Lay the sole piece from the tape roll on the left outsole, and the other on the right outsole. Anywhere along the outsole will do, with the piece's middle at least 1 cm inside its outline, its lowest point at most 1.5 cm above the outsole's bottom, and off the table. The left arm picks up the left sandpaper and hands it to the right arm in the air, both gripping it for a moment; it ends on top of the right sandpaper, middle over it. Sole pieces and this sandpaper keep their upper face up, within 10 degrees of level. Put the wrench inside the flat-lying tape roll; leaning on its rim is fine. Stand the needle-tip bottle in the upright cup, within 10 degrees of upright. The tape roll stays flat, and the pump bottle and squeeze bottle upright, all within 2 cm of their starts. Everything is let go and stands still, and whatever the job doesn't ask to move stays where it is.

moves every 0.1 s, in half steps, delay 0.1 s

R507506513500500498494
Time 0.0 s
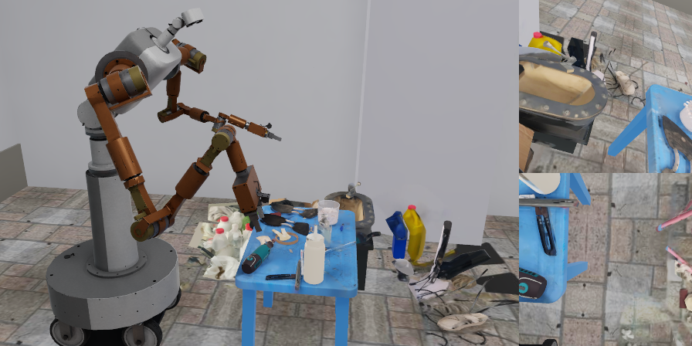C520 R501665578532595497490500400084e426663578 L524665806592537490501473404083e394644869

R515512525499500492494 L502500496
R527526549499498486500 L502500496
R537536569498498484500e461516532
R545544588500498480488e456518541
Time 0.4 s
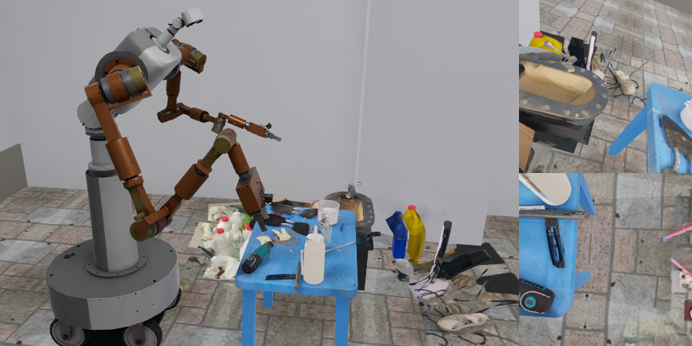C520 R507670588540592497492500400079e421665584 L524665806592537490501473404083e394644869

R552550595500498478488
R553554603500498478495
R553552603498498476500
R553554603498496476488
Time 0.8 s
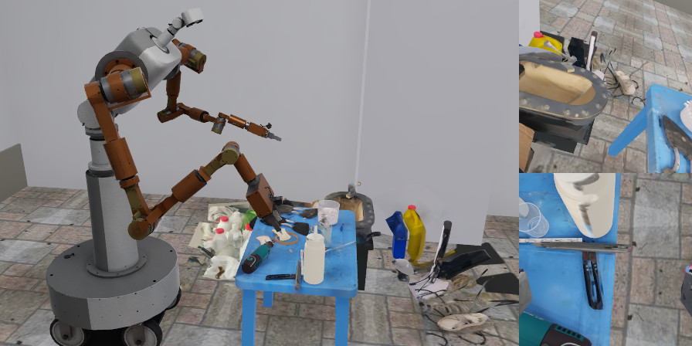C520 R519681608555584496493500400067e413668594 L524665806592537490501473404083e394644869

R553552603500496476488
R553552601500498476495
R555552601500498476500
R554550595500496478493
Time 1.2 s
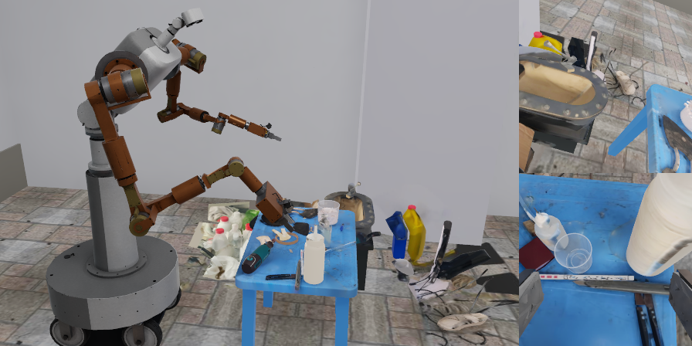C520 R531693629568573497495500400056e408669604 L524665806592537490501473404083e394644869

R553546589500496480493
R553542561500498484500e511494549
R552540535499500490500e518494540
R539530512
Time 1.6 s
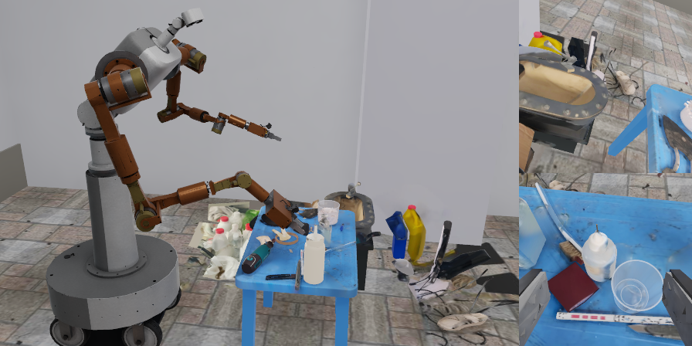C520 R542704642576565497498499400050e409668612 L524665806592537490501473404083e394644869

R530518503
R518508500
R512504499
R506500499
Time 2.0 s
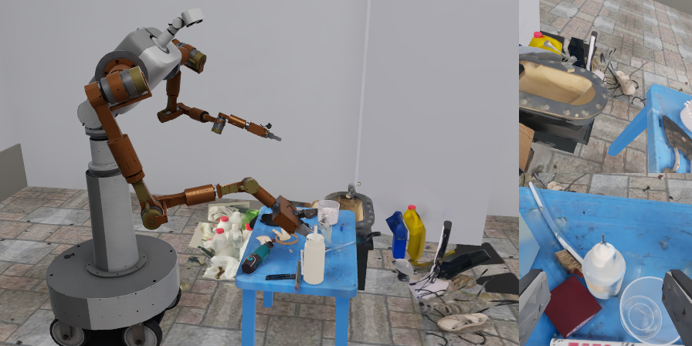C520 R546707643576565497498499400050e412668614 L524665806592537490501473404083e394644869

R502496500e495498511
R500496500e493500511
hold
R500496500
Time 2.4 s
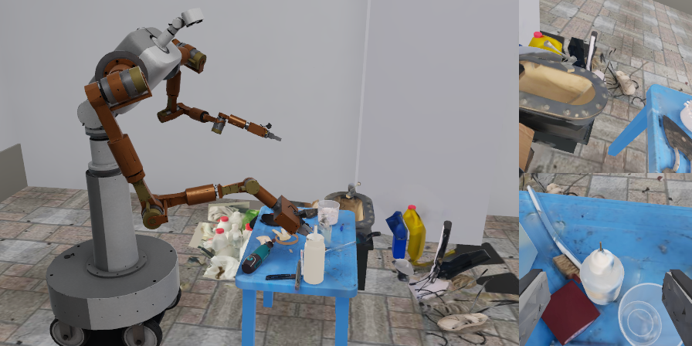C520 R547707643576565497497499400050e413668615 L524665806592537490501473404083e394644869

R502496500
hold
R508510501
R514524503
R524540504
R534546502
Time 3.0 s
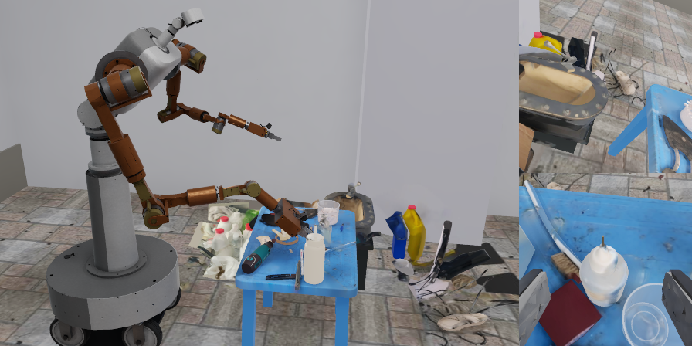C520 R549712643576565497497499400050e414667616 L524665806592537490501473404083e394644869

R532536501
R526522499e520494514
R518512498e510494517
R510508501
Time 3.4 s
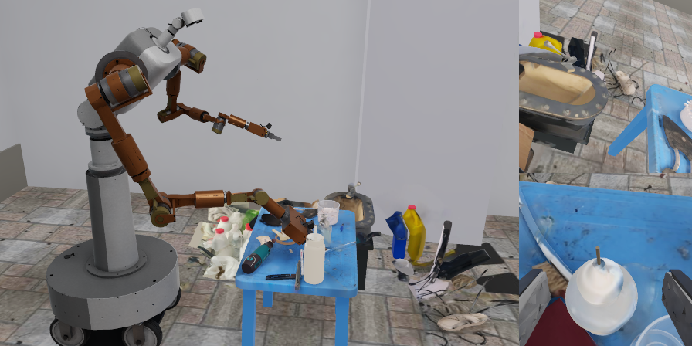C520 R555718643576565497497499400050e419666617 L524665806592537490501473404083e394644869

R504502500502500500472
R502500500502500500472
R502500500500500500488
R500500500500500500489
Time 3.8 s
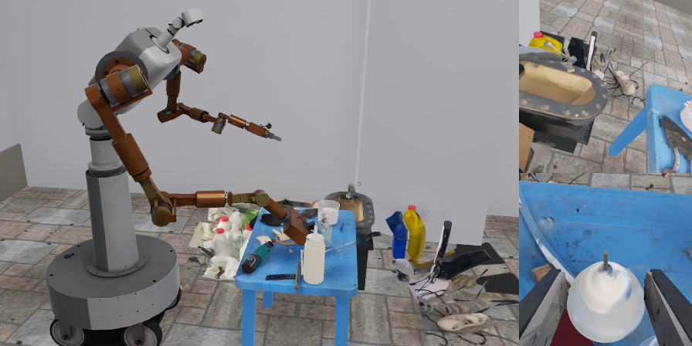C520 R555718643576565498497500400033e420666618 L524665806592537490501473404083e394644869

R500500500500500500489
R500500500500500500489
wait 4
R502488502
R505478506
R502460504
R500444502
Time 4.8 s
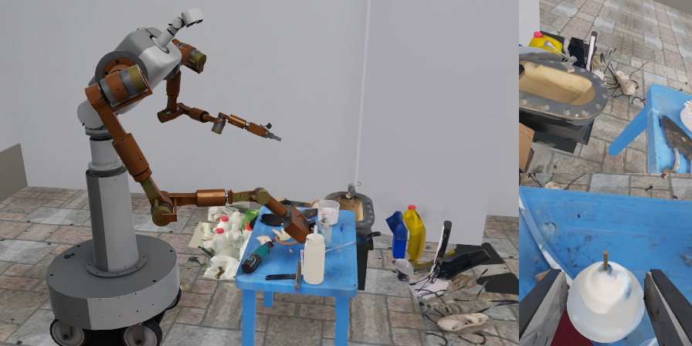C520 R556714644576565498497500400033e420666618 L524665806592537490501473404083e394644869

R498436498
R496434496e494498519
R487450487e483500512
R476466480
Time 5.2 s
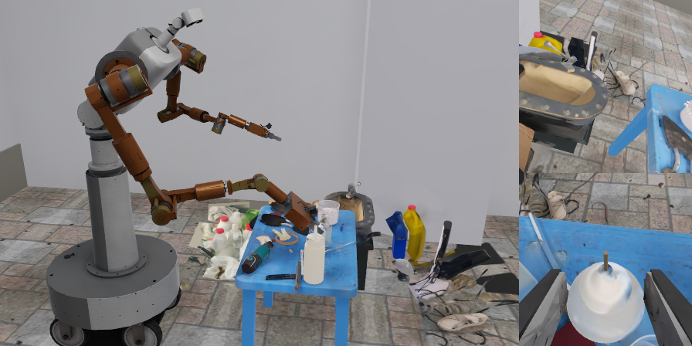C520 R555700643577564498497500400033e418666619 L524665806592537490501473404083e394644869

R469486471
R468494467
R471510469
R473520473
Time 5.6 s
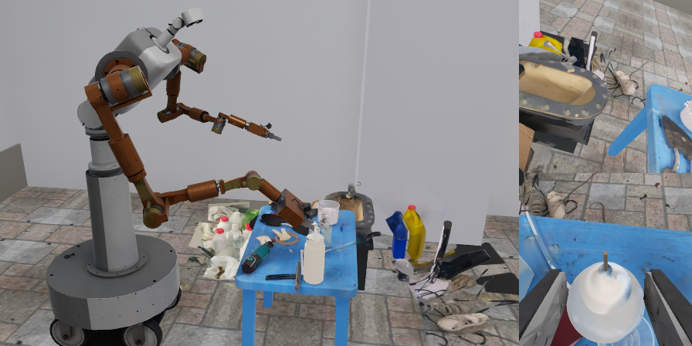C520 R549699637576565498497500400033e413667617 L524665806592537490501473404083e394644869

R484526484
R493528495e486500505
R498520500e491498511
R498512502
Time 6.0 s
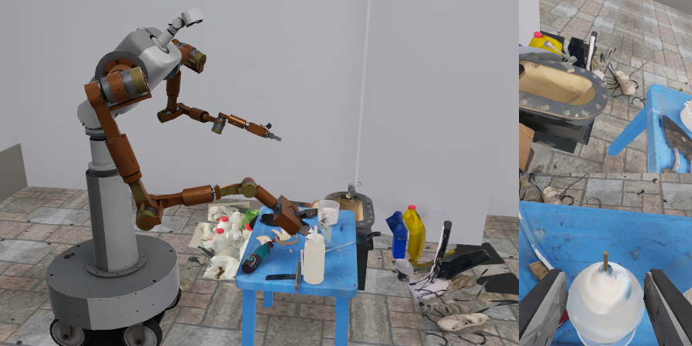C520 R546704634576565498497500400033e410668615 L524665806592537490501473404083e394644869

R500506500
hold
hold
hold
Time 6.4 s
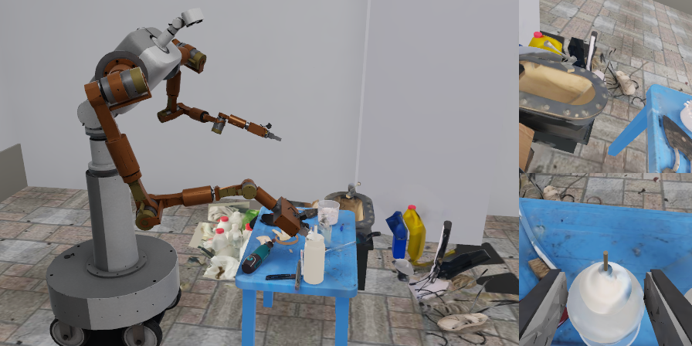C520 R546705634576565498497500400033e409668615 L524665806592537490501473404083e394644869

R502510498
R506520497
R504532500
R500540500
R500540500
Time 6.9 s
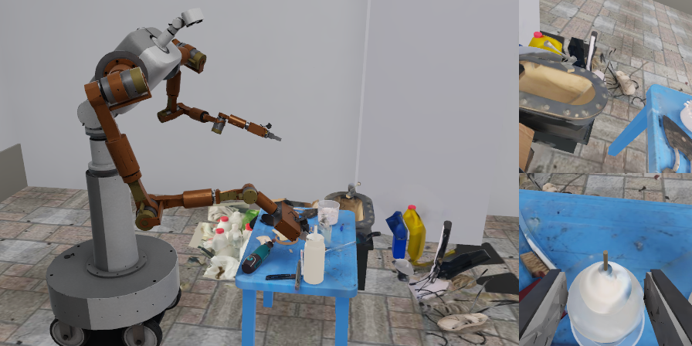C520 R547711634576565498497500400033e409668615 L524665806592537490501473404083e394644869

R500536500
R500524500
R500516500
R500508500
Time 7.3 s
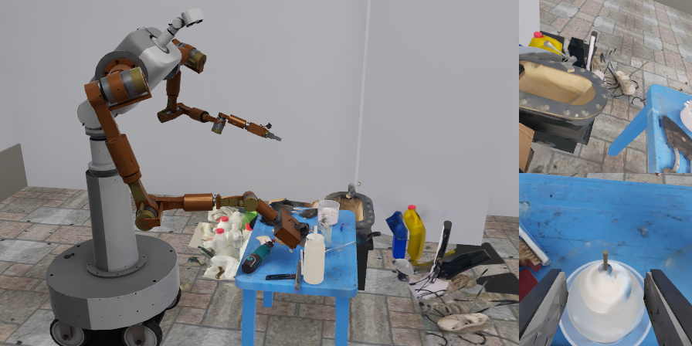C520 R547716634576565498497500400033e409668615 L524665806592537490501473404083e394644869

hold
hold
hold
R500500500500500500514
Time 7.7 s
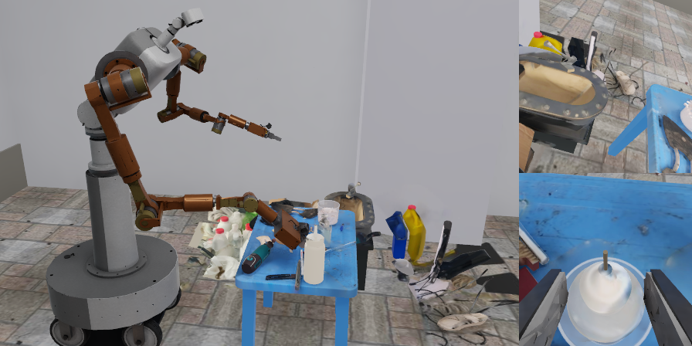C520 R547717634576565498497500400033e409668615 L524665806592537490501473404083e394644869

R500500500500500500513
R500500500500500500505
hold
hold
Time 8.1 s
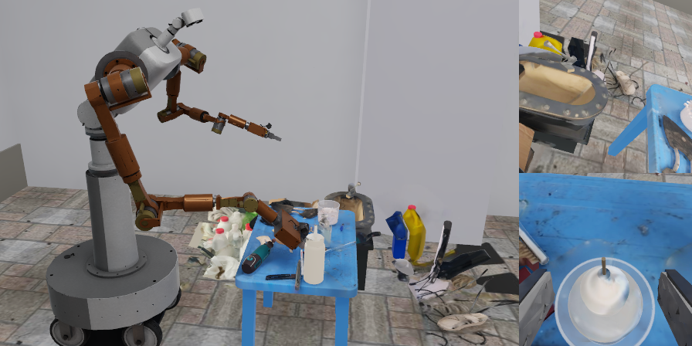C520 R547717634576565498497500400046e408668615 L524665806592537490501473404083e396645868

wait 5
R490486501500500500505 L499508488501500506500
R480472504500500500505 L497518474503502512500
R463452514 L496534446504504524493
R450438523500496500500 L494546426505504534493
R441454556498490502500 L492556404506504542500
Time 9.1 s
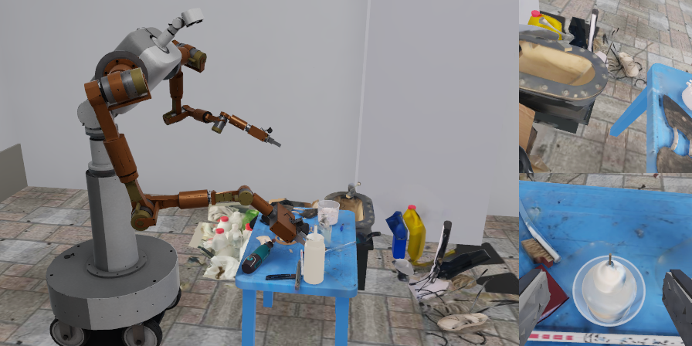C520 R541707637577564498498500400050e403668617 L523673796584553490503477403077e407650863

R438474583498484504500 L493562392509506545500
R434486605500480504511 L492564386507506548492
R433488611500478504511 L493564388507506548492
R430490618499478506500 L492562386507506548500
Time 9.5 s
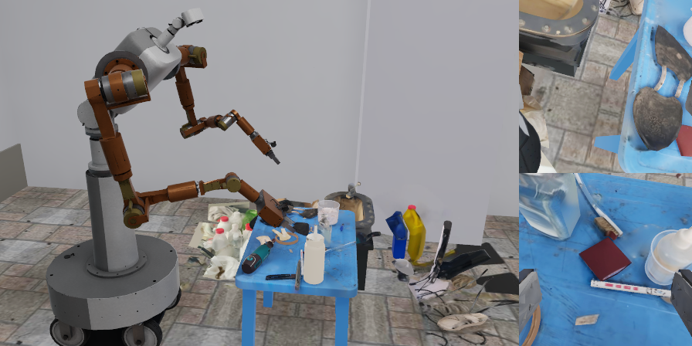C520 R527703657574567508511500401061e395667621 L520688774560580491506485401070e430660843

R431490616499478506500 L493562388509506547500
R435490611501478506508e487498509 L492564386509506547492
R440492603500480504508e494500503 L492564386507506548492
R458500585498484502500 L491560390507506546500
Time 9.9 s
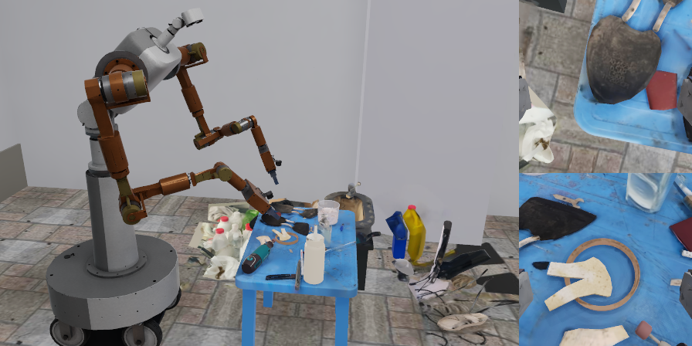C520 R513702680569570519527500404069e391666625 L517703751527596496506494400063e449663816

R473508571498486504500 L489556397509506545500
R495516547500492502500e524502500 L492556422505504534500
R513522525e533506489 L494554446502502522500
R515518511 L496546476503500512500
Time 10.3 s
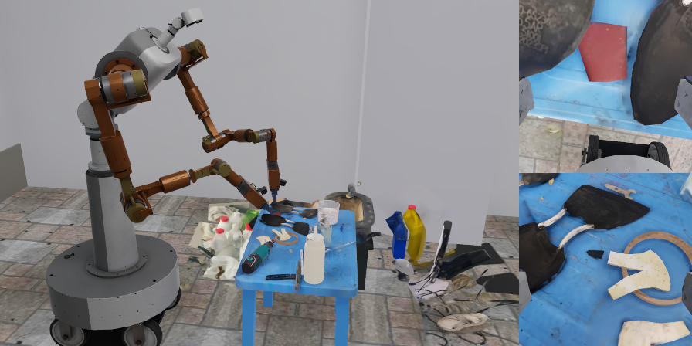C520 R511705691567571523533500406069e393666626 L515716735501600500504500400062e458661797

R511510505 L497534490
R506504501 L498524496
L498514498
L498506500
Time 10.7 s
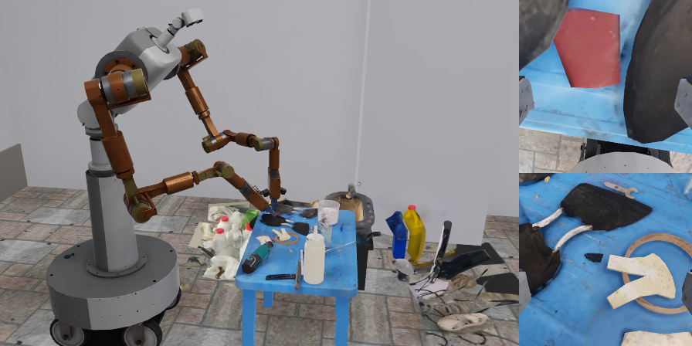C520 R512706691567571523533500405069e395667626 L515721733500600500504500400062e459660795

Re507502491
Re507502491
hold
hold
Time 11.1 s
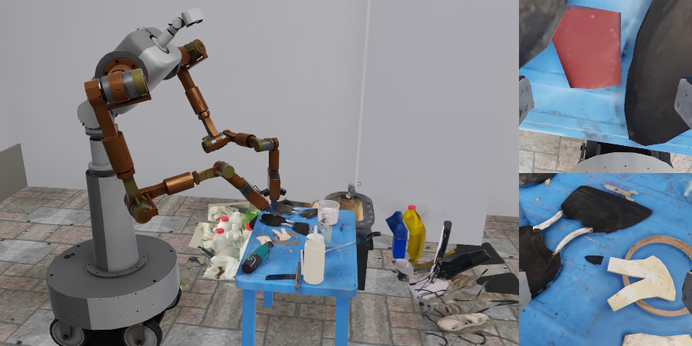C520 R513706691567570523533500405069e396667625 L515721733499600500504500400062e459660795

hold
L507510507500506500465
L512520517500510500465
L510524517500508500467
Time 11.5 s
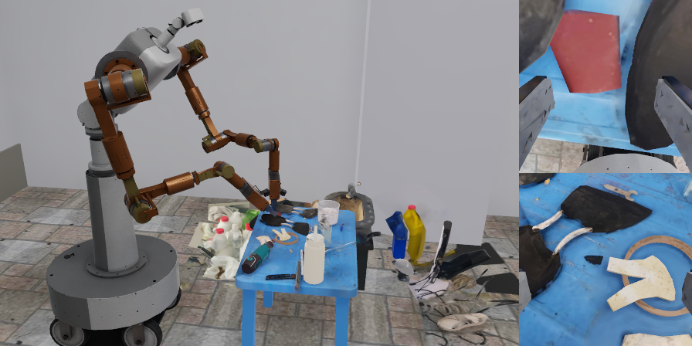C520 R513706691567570523533500406069e396667625 L516723735500600500500500400031e459660795

L507522509500506500479
L502518504500504500492
L500516502
L500516500
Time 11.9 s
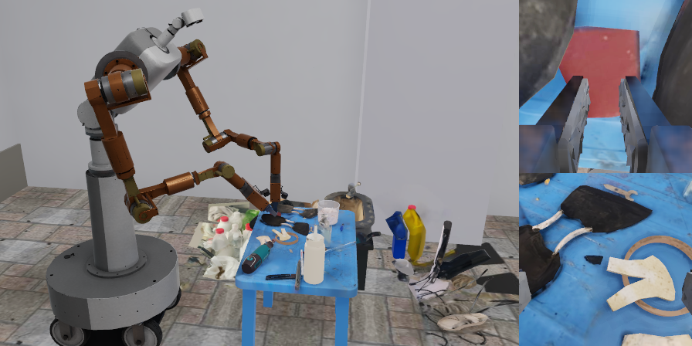C520 R513706691567570523533500406069e396667625 L517727736500600500497500400011e459660797

L500516498
L500514498
L498512498
L498506500
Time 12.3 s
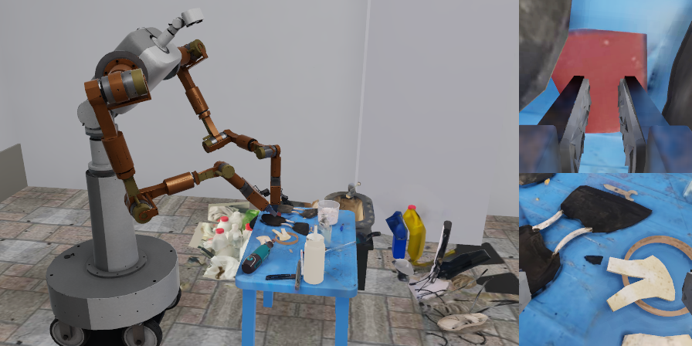C520 R513706691567570523533500405069e396667625 L517730736500600500497500400011e459661797

hold
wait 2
L488502505500482500500
L479504512500464500500
L468504517500456502500
